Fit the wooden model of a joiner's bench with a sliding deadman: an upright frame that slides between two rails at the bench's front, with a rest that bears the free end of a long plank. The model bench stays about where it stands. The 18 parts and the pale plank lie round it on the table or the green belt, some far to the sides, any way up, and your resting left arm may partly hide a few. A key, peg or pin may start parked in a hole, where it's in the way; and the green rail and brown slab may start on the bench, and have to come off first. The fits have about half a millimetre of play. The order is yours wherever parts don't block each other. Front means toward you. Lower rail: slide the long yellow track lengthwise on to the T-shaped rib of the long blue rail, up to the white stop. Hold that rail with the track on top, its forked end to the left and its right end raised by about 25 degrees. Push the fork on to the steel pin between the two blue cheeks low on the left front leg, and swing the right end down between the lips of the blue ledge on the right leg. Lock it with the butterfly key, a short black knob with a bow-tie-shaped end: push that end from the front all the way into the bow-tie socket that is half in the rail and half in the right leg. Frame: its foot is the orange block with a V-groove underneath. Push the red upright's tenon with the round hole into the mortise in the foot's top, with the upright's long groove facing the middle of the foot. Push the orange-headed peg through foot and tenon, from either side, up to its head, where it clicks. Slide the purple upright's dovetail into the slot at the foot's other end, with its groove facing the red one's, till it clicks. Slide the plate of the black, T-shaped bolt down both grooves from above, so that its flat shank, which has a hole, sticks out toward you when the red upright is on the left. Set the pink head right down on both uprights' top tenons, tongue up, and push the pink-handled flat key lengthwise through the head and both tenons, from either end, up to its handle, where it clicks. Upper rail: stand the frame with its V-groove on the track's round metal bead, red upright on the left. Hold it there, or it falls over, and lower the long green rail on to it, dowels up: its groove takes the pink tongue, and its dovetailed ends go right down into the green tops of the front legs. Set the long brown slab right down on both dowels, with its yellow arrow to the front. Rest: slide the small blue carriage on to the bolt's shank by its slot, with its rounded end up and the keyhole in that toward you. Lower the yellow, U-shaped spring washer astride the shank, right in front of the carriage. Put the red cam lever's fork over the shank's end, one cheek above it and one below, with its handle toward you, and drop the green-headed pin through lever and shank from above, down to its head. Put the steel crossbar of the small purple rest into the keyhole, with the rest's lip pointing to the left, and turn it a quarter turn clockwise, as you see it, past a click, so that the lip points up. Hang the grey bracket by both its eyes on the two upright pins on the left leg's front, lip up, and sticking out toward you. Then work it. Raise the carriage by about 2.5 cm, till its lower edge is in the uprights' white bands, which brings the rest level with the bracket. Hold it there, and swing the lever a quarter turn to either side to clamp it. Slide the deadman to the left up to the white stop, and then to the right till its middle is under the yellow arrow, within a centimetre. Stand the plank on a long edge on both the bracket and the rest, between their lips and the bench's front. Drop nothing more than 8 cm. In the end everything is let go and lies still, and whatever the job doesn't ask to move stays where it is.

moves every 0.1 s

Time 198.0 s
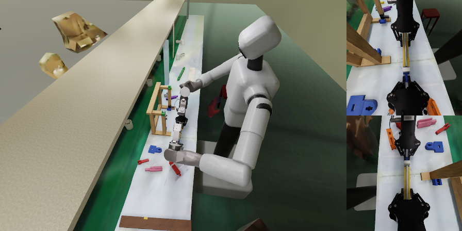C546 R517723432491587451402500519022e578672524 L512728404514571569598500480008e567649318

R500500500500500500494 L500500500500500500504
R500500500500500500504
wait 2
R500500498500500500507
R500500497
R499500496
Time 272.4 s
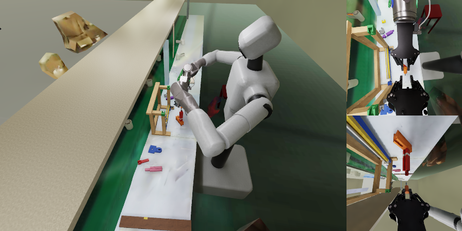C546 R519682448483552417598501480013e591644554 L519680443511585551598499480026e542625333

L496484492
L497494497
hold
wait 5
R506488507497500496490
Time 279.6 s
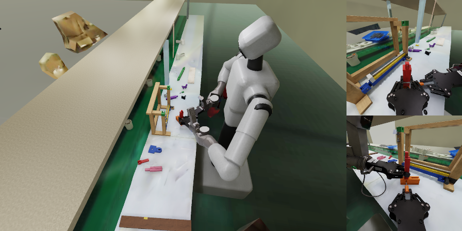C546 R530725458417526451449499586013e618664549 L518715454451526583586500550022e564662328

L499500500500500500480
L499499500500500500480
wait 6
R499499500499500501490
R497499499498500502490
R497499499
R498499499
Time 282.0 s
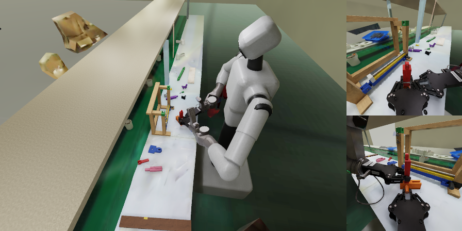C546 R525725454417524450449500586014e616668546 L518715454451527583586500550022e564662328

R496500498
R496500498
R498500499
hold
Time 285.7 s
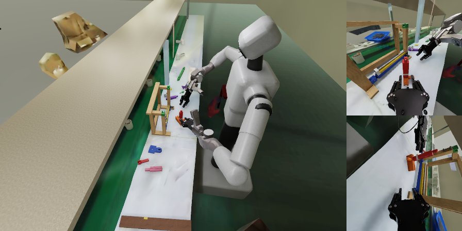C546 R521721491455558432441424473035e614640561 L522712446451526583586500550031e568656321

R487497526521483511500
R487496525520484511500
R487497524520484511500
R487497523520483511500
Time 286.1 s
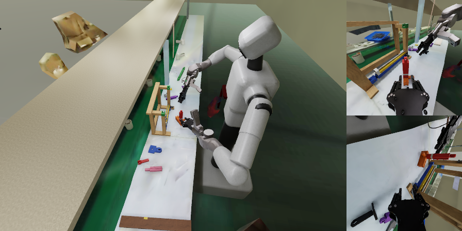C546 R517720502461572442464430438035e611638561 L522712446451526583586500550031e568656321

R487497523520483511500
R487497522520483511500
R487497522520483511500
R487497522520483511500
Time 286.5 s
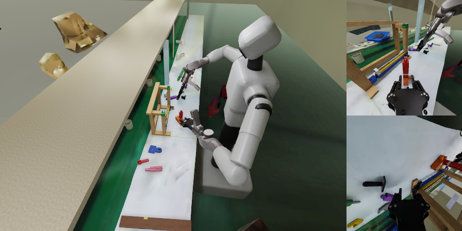C546 R512720512462581456493450414035e609638561 L522712446451526583586500550031e568656321

R488497522520483510500
R488497521520483510500
R489498520520482510500
R490499519519482510500
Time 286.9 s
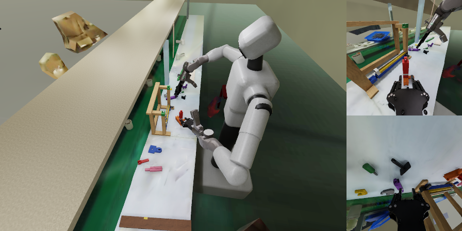C546 R508719522459586472522480405035e607637561 L522712445451527583586500550031e568656321

R492499516516485509500
R494499513513488507500
R496500510509492504500
R497500506506495503500
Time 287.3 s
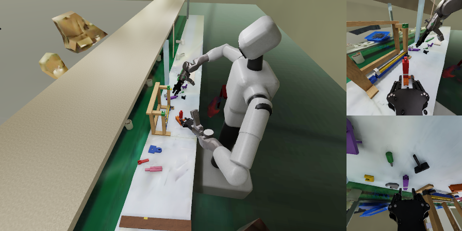C546 R505719527454587480538498408035e607636561 L522712445451527583586500550031e568656321

R499500503503498501500
hold
hold
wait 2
R497509498
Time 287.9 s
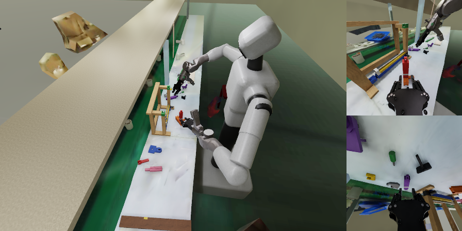C546 R505719528454587481539500408035e607636561 L522712445451527583586500550031e568656321

R494515496
R493516496
R496510498
R497508498
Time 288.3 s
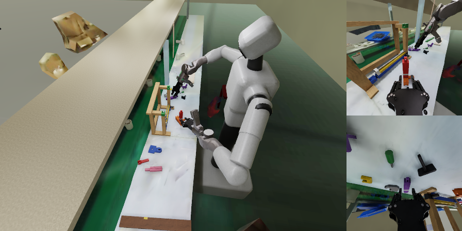C546 R502723527454587481539500408035e604638560 L522712445451527583586500550031e568656321

R496509498
R496510498
R497508499
R497508499
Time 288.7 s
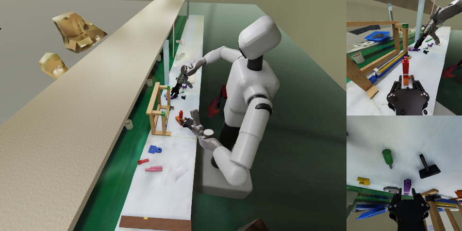C546 R501726526454587481539500408035e602640559 L522712445451527583586500550031e568656321

R497508498
R497508498
R498505499
R500503500
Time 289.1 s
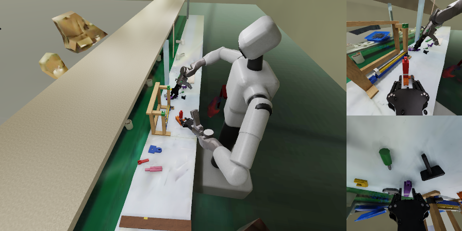C546 R500728526454587481539500408035e601641559 L522712445451527583586500550031e568656321

R500501500500501500464
R500501500500501500464
R500501499500500500478
R500501499500500500479
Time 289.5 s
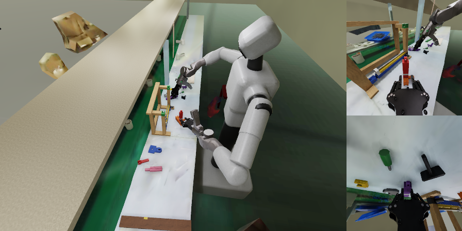C546 R500728526454587481538500407022e601641559 L522712445451527583586500550031e568656321

R500501499500500500479
R500501499500500500479
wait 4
R500491500
R500481500
R498473501
R498470502500501500490
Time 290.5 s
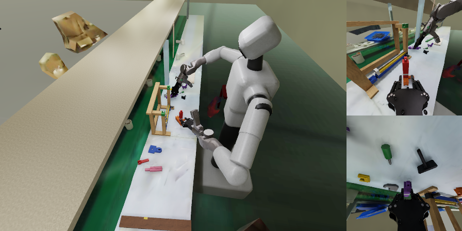C546 R501722525455587481538499407022e602639559 L522712445451527583586500550031e568656321

R501479497497505496490
R502488493495508493490
R504493488493511489490
R504492485492513487490
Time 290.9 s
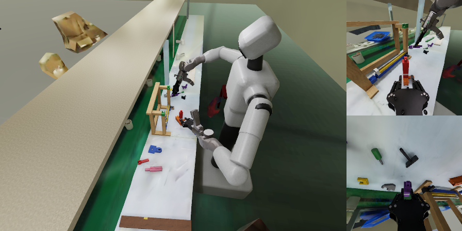C546 R503717521465591479524487404022e599639559 L522712445451527583586500550031e568656321

R505491482490516485490
R507491480489517483490
R508492480489517482490e480493495
R507492480489518482490e480485497
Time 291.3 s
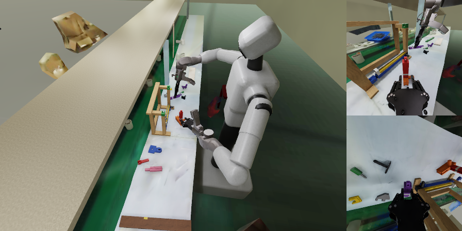C546 R508715512484594469494468405022e593641556 L522712445451527583586500550031e568656321

R507492483490519482490
R507492482489518482490
R508494482489518482490
R508495482490518482490
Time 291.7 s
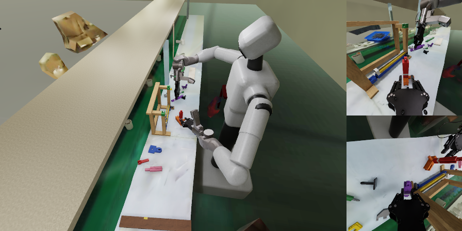C546 R512712503499590456459459418022e587637555 L522712445451527583586500550031e568656321

R509496481490518481490
R509496481490518481490
R510497482490518482490
R510497481489518482490e497494500
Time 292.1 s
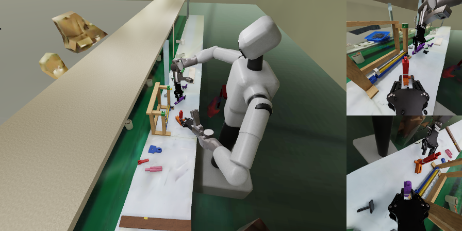C546 R517710493510579440429464440022e585637554 L522712445451527583586500550031e568656321

R511499481489518481490e498494500
R510499484490518482490
R510499482490517482490
R512501482489518481490
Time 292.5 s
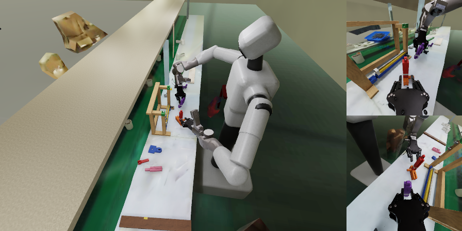C546 R521709484512565425408478467022e585637554 L522712445451527583586500550031e568656321

R512502484490516482490
R511502486491515484490
R508501488493513487490
R508501491494510489490e506498503
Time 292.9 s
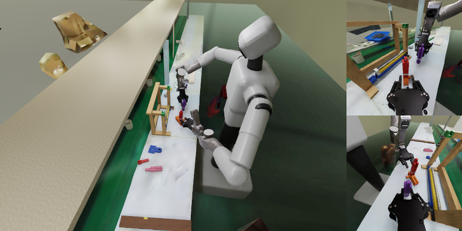C546 R525709478509552415401497488022e588639555 L522712445451527583586500550031e568656321

R504509495496506494490e500500500
R502517501
R499514501
R499511501
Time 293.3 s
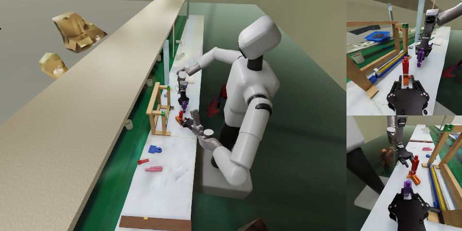C546 R526714477508550414400500491022e587640554 L522712445451527583586500550031e568656321

R499505501
R499502502
R499501501
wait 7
R499502502
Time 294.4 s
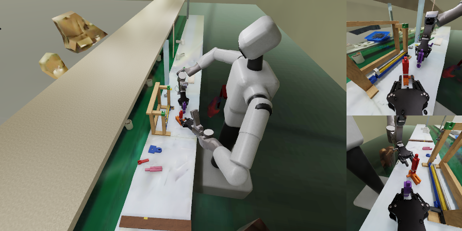C546 R526715477507550414400500491022e587641554 L522712445451527583586500550031e568656321

R499504502
R500506501
R501506500
R501504500
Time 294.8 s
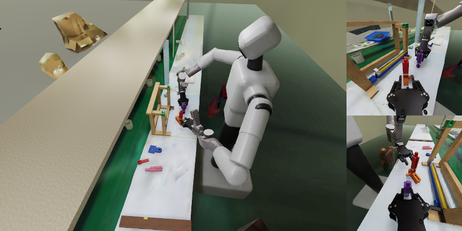C546 R525717478507550414400499491022e587641553 L522712445451527583586500550031e568656321

R500500500
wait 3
R500500500500500500515
R500500500500500500515
R500500500500500500512
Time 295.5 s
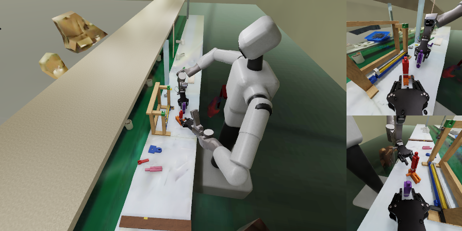C546 R525717478507550414400500492034e586641553 L522712445451527583586500550031e568656321

hold
hold
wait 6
R500496508
R499491516
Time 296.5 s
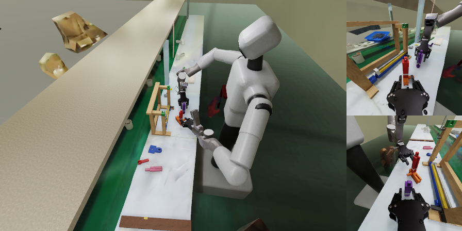C546 R526717478508550414400500491035e587641553 L522712445451527583586500550031e568656321

R496486523
R495484526
R496485517505501501500
R496485507509501502500
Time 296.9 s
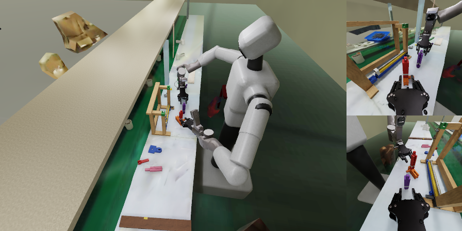C546 R525711487507555417400501492035e590637556 L522712445451527583586500550031e568656321

R499480496512500503500
R500478495516500502500
R500476492521499503500
R499476490525499504500
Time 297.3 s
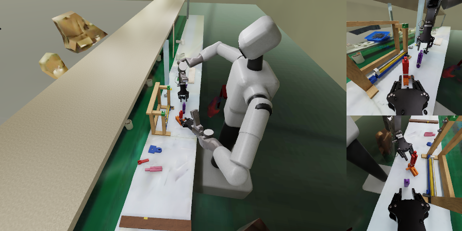C546 R525705486506576435400501493035e591630558 L522712445451527583586500550031e568656321

R500482488525498504500
R500490488526498504500
R501497488522498503500e475482490
R502499488517498502500e475483488
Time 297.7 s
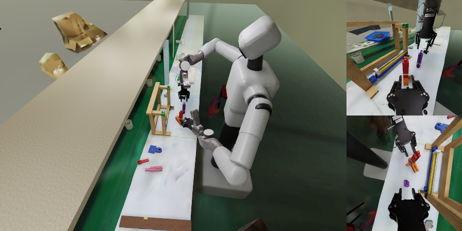C546 R525702482503594465400501493035e585623556 L522712445451527583586500550031e568656321

R501501494512499502500
R500499494508499501500
R500500498504499500500
R500499498
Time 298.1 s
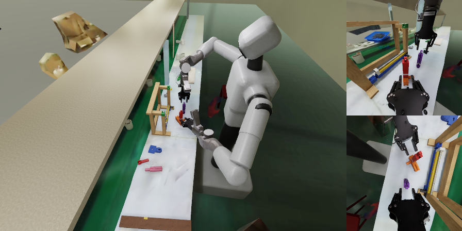C546 R525702481502597474400500492035e580621553 L522712445451527583586500550031e568656321

hold
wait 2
R500508497
R500516495
R502518496
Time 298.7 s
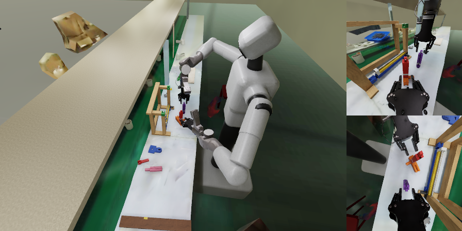C546 R525706480502597474400500492035e579622553 L522712445451527583586500550031e568656321

R502511498
R501508498
R500509497
R501509497
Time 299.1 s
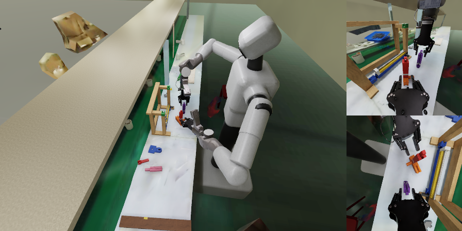C546 R525709479502597474400500492035e578623552 L522712445451527583586500550031e568656321

R501509498
R501508498
R501508498
R501508498
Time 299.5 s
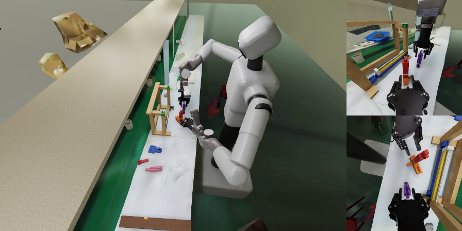C546 R525712478502597474400500492035e577625551 L522712445451527583586500550031e568656321

R501505499
R501502500
R500501500499500501465
R500501500500500501465
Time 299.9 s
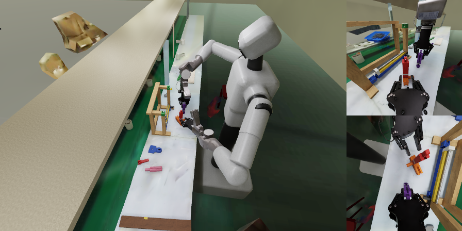C546 R525713478502597474400500492022e577625551 L522712445451527583586500550031e568656321

R501500500500500500478
R501500500500500500479
R501500500500500500479
R501500500500500500479
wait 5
R500492500 L502508496500500500505
R500483500 L504516491500500500505
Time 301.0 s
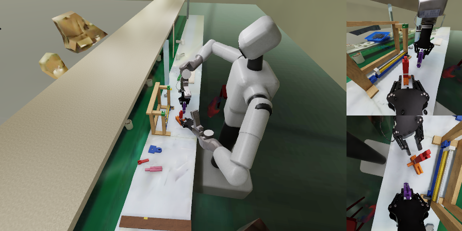C546 R526711478502597474400500492022e577624552 L523714445451526583586500550034e569656321

R499475499 L506523488
R498472499 L507524488
R491483496500495501490 L505519491
R484495494500490501490 L504513494
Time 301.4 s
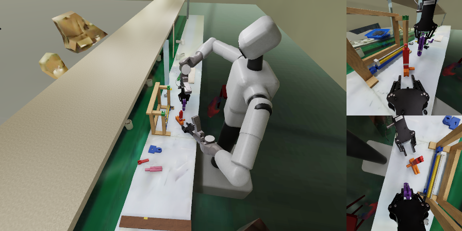C546 R524704477503597474401500487022e576621551 L525721440451526583586500551035e570658321

R479502491500487501490 L502505498
R476504490500485500490 L502502500
R473505489500483500490
R471507488501482500490
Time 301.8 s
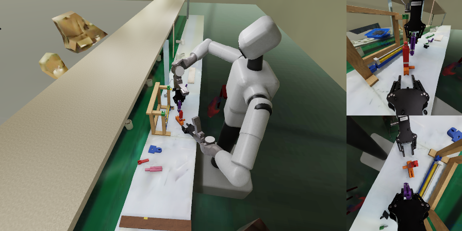C546 R514705473509596475407499464022e567621543 L525722440451527583586500551035e570658321

R474507488501484500490e471491469
R477506489501486500490e475489470
R487502491501492501490
R499500487
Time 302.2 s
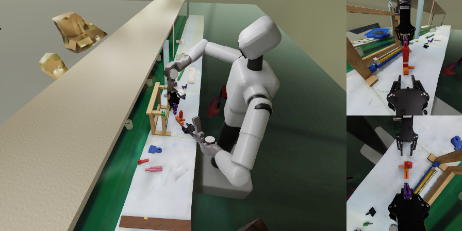C546 R508707469512597477413499450022e559618534 L525722440451527583586500550035e570658321

R504500488
R504500490e495489493
R502499494e496489494
hold
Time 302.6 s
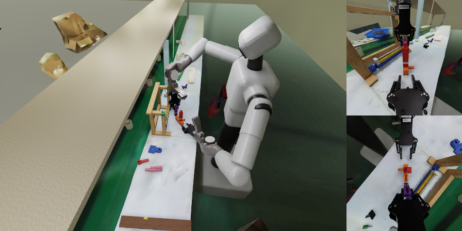C546 R509707466512597477414499450022e558616532 L525722440451527583586500550035e570658321

hold
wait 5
L496503507
L493504512
L491503513
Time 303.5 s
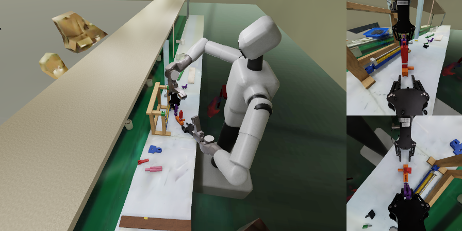C546 R509707466512597477414499449022e557616532 L524724443452527583587500550035e569660323

L492500507
L494500506
L494501506
L493501507
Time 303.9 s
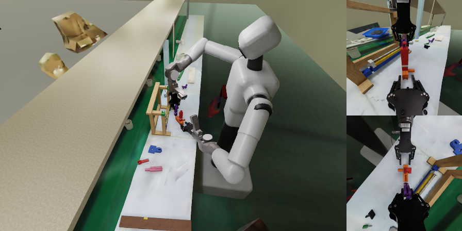C546 R509707466512597477414499449022e557616532 L523724446452527583586500550035e568662326

L493501506
L494501506
L494501506
L495500504
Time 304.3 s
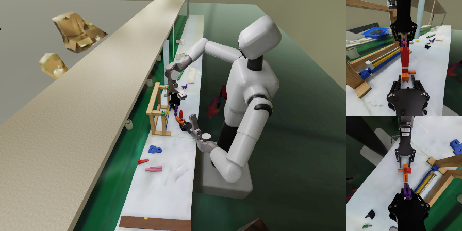C546 R509707466512597477414499449022e557616532 L521725448452527583586500550035e567663327

L496499502
L497499500
L497499500500499501465
L497499500500499501465
